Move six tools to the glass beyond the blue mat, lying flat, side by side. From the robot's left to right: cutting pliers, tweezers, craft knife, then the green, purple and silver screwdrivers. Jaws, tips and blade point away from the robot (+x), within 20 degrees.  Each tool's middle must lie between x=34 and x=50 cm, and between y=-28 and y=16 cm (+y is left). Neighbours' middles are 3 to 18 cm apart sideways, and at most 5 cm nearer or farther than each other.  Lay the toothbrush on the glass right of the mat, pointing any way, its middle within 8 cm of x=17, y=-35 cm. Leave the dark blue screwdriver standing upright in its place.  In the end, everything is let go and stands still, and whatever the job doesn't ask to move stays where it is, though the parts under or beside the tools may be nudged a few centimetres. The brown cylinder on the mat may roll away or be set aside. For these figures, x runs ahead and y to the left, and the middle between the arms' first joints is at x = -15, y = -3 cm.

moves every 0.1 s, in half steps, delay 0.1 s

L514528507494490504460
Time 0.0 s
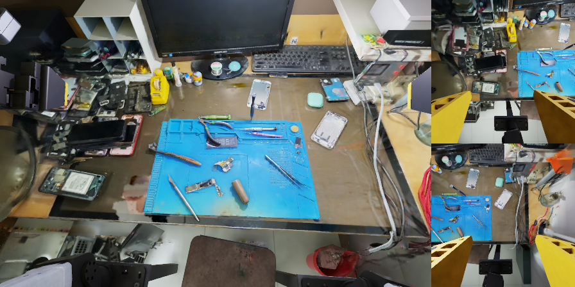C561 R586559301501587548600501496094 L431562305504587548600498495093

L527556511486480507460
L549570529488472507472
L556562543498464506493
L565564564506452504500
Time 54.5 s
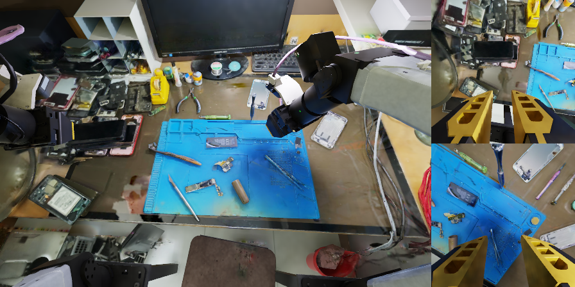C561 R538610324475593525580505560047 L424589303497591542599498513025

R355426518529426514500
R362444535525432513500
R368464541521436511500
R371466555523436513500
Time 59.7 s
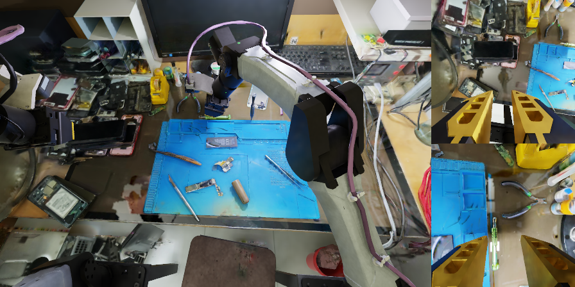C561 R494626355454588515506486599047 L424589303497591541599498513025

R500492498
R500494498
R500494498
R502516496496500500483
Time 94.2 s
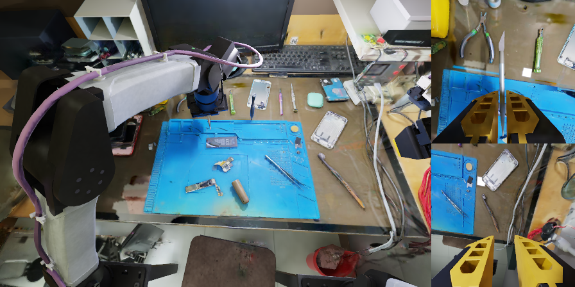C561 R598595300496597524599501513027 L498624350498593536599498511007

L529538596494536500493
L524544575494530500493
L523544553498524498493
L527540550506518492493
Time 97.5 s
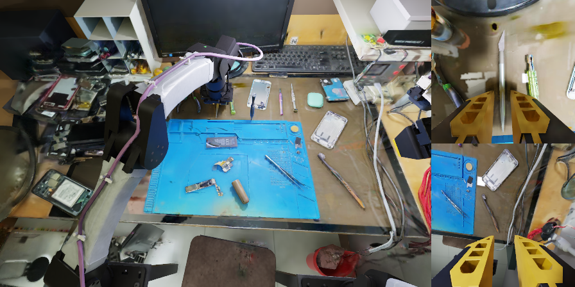C561 R598595300496597524599501513027 L503639367505594533600498492021

L522430529519502483500
L526374537529502478500
L515376515521506483500
L504380492511512487500
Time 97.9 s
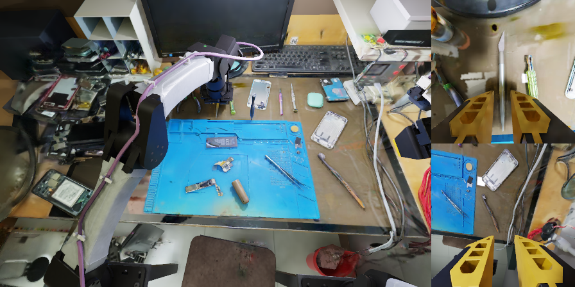C561 R598595300496597524599501513027 L504635368506593535600497492021

L499386478513524487525
L498402468515536487525
L499412448515550487513
L509404444521562483500
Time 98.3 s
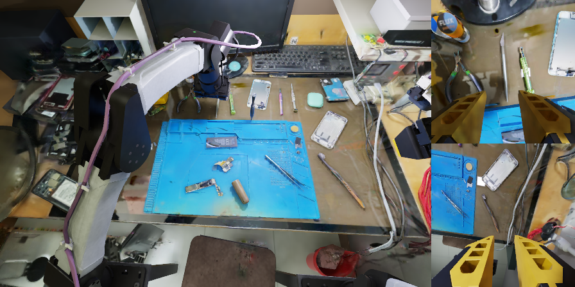C561 R598595300496597524599501513027 L499626359509594532598497479046

L540404424523578481500
L567406407525590481500
L574424396517596483500
L572444384509598488500
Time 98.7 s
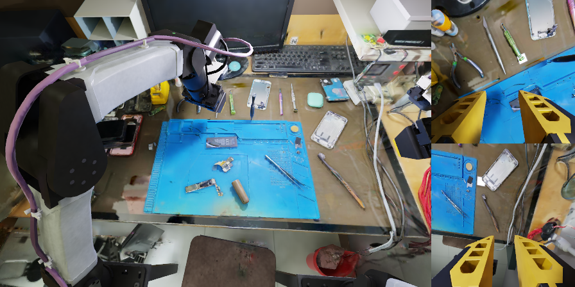C561 R598595300496597524599501513027 L499617343521594527584496446046

L576454392507598488500
L574460398507596488500
L585472416505596486500
L596482427505596486500
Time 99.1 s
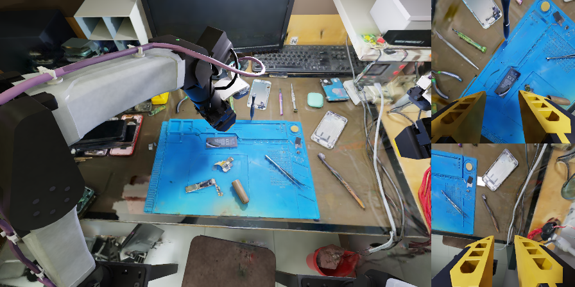C561 R598595300496597524599501513027 L507615329531594514552496415046

L600486429505594486500
L604490429503594486500
L602498423501594486500
L598500419499594488500
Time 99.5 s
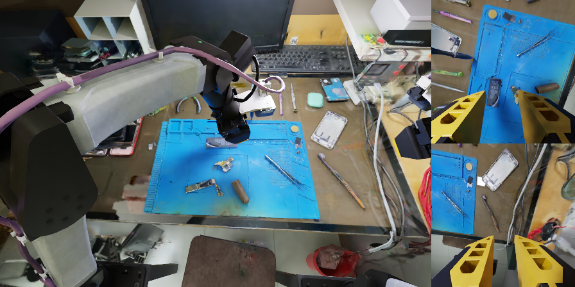C561 R598595300496597524599501513027 L520614320536593501510498401046

L599500417499592488500
L601500415499592486500
L601506413499590486500
L599512411497588488500
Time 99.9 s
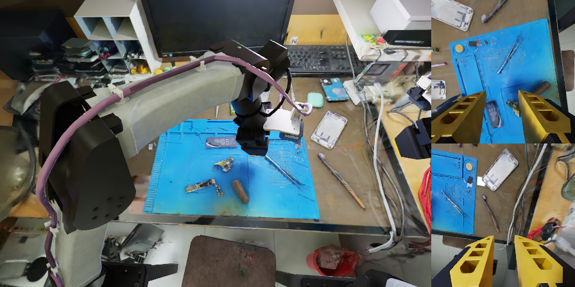C561 R598595300496597524599501513027 L534615311534593488466500406046

L591520415495578490500
L580528418495570490500
L569536438497558486500
L566542459501548480500
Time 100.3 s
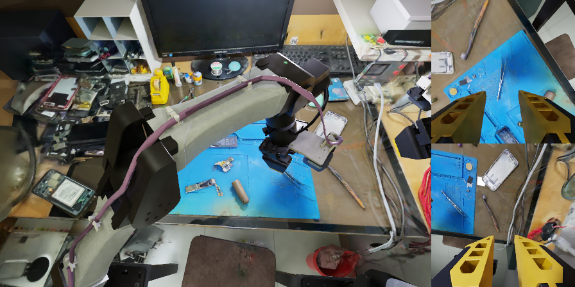C561 R598595300496597524599501513027 L547620302529593479435503424046

L538542492499528484500
L519542515495512488500
L517526517495504488500
L519512511495502486500
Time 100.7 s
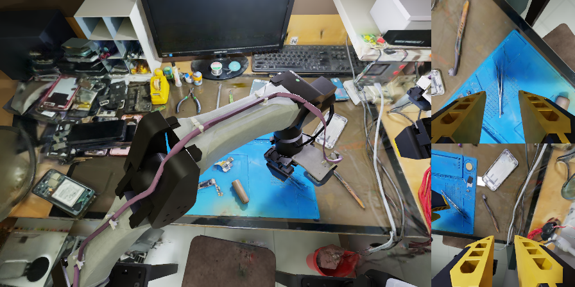C561 R598595300496597524599501513027 L549627301526593475428502431046

L522500507497502484500
L524496501497502484500
L524496497495504486500
L520496495495502488500
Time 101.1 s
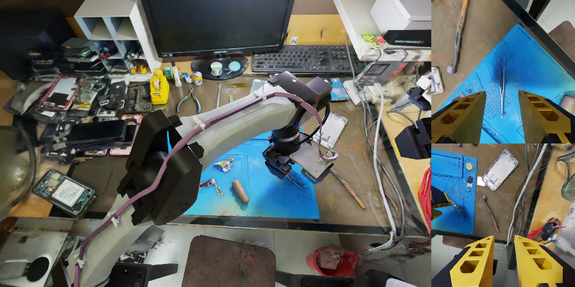C561 R598595300496597524599501513027 L549627302528593477428504431046

L520496495493502488500
L520496495493502488500
L520496495493502488500
L520496495493502488500
L520496495493502488500
L520496495493502488500
L518498497495502490500
L514500499496502492500
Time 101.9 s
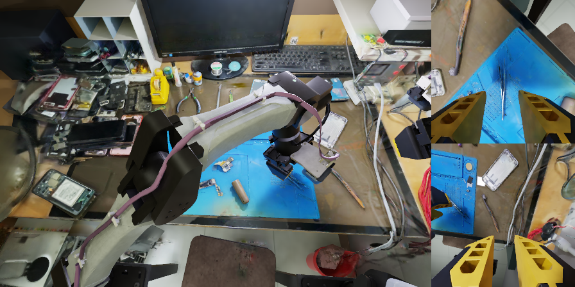C561 R598595300496597524599501512027 L550627302530592474427504431046

L510500501
L506498502
L506500502
L506500504
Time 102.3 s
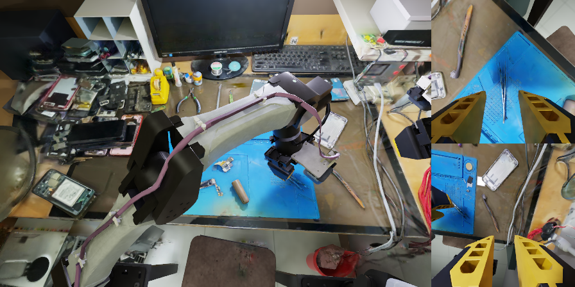C561 R598595300496597524599501512027 L551627301531591473427504432046

L506500502
L506500504
L504500502
L504500502
L504500502
L504500502
L504500502
L504500502
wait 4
L502520502498496502489
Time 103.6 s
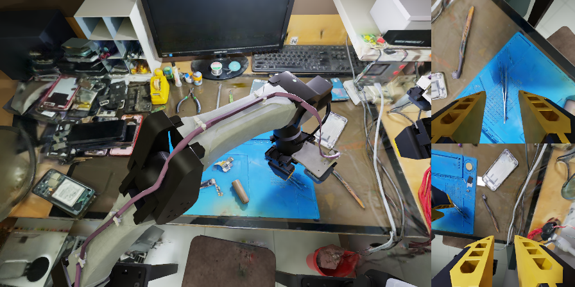C561 R598595300496597524599501512027 L551627301532591473427505432046

L502540502496492506489
L496554500493492510493
L492562496491492512500
L490552493491492512500
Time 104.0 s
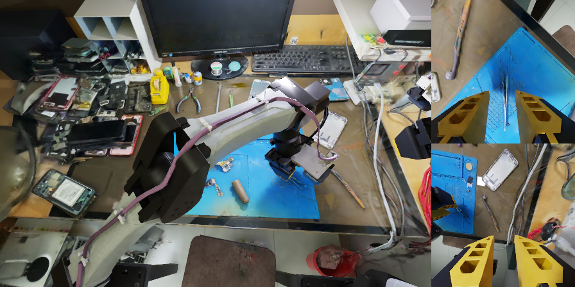C561 R598595300496597524599501512027 L552633302530591472428502431035

L490540493493494510500
L490526493494494508500
L490516495496494506500
L492510496496494506500
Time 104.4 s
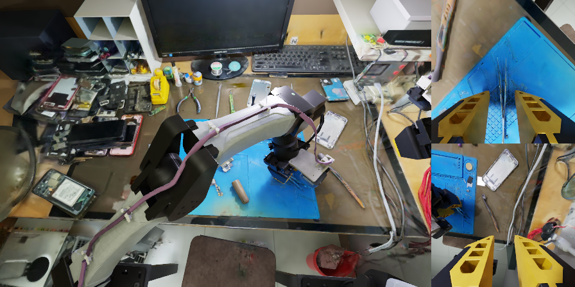C561 R597595300496597524599501512027 L552637301528591471428500431035

L492510496496494506500
L490510493496496506500
L490510493496496506500
L490508493496496506500
L490508493496496506500
L490508493496496506500
L490508493496496506500
L490508493496496506500
L492508494496496506500
L492508494496496506500
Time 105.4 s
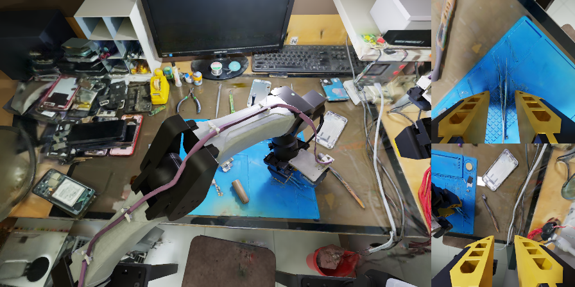C561 R597595300496597524599501512027 L552637302528591471429500430035

L490516493496498506500
L488522491496498508500
L488520491496498506482
L490516493496498506482
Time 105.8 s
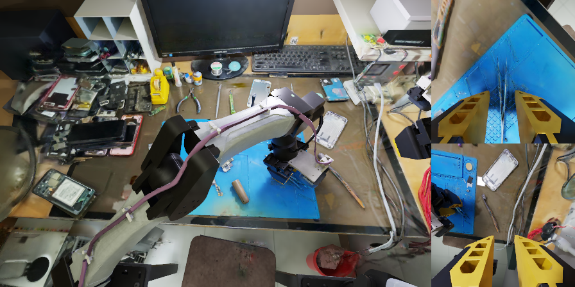C561 R597595300496597524599501512027 L551639301527591470429498429026

L492512494498498506481
L492512496498500506490
L494508496500500504488
L494502498500500502489
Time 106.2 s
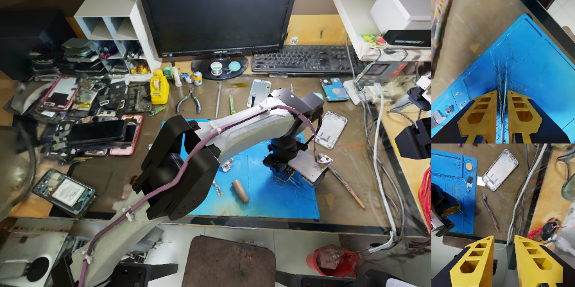C561 R597595300496597524599501512027 L551639301527591469429497429011

L502444504508500492489
L512386509517500483490
L498368506515492489490
L484356503512482495490
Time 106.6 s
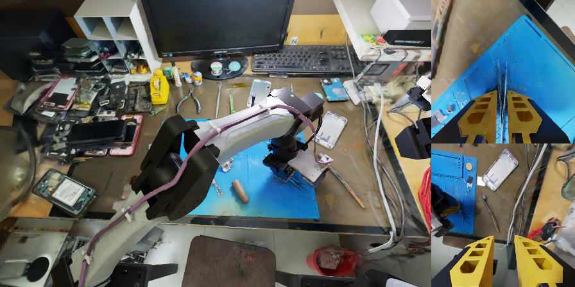C561 R597595300496597524599501512027 L552635301530591471430500429011

L465382520514472501490
L446422537516464507490
L423448554514452509490
L414450568514444507490
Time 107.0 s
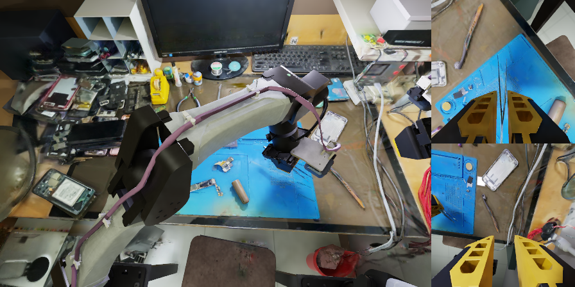C561 R597595300496597524599501512027 L545624303531592475441498419011

L410440575516434499490
L412426579520426493490
L412426577521422491490
L416434580522418491490
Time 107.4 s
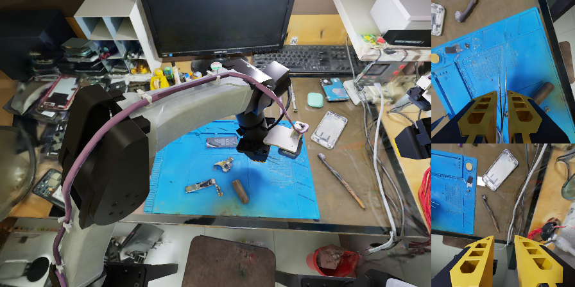C561 R598595300496597524599501512027 L528622311533593486472495404011

L420444582521416491490
L418454580520414493490
L421454584520414493490
L421454588520414495490
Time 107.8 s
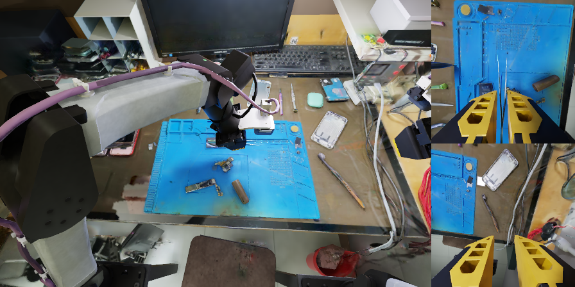C561 R598595300496597524599501512027 L514621319536593501513496401011

L427464594520414497490
L429478596518412499490
L440482613518412499490
L449482631520412497490
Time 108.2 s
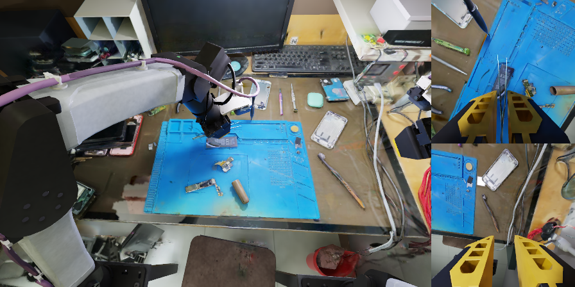C561 R598595300496597524599501512027 L503621330531594516551497414011

L449490627516412503490
L444500617510410509490
L444502615508410508490
L446500619510410509490
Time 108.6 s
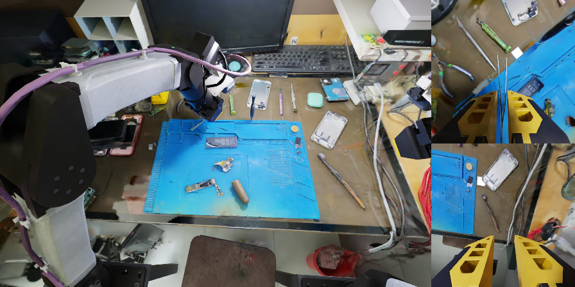C561 R598595300496597524599501512027 L498624346522594527582497442011

L449504623512414509490
L452510620512416509490
L454518606509426511490
L457526590509434511490
